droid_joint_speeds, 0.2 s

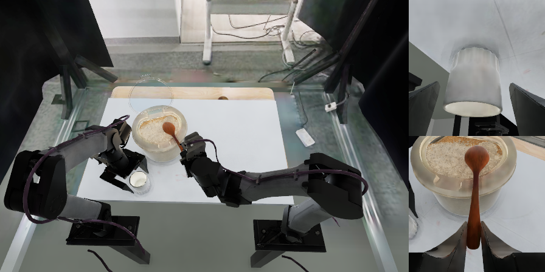R joints 75 84 38 31 40 9, 207 42 167, 82 54 -20, 55 -84 1, 15. L joints -11 78 41 -56 7 -75, 161 221 47, -8 -12 -99, 90 -44 -2, 86. Camera -199 -39 883, 56 2 -83, 3 -100 -1

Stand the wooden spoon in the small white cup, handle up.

[0.01, -0.12, 0.14, -0.27, 0.01, 0.00, 1.00, -0.02, -0.09, 0.22, -0.30, -0.04, -0.02, 0.01]
